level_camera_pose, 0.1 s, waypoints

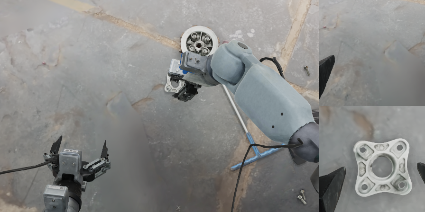R 49 1318 338, -40 92 7, 18 0 98, 73. L -175 1092 149, 9 59 80, 99 -2 -10, 101. Camera 1333, 0 98 20, 100 0 0
R512829334460592507518500598073 L456773287509559580599498490101

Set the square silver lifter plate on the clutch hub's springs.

R512829335460592508518500598005
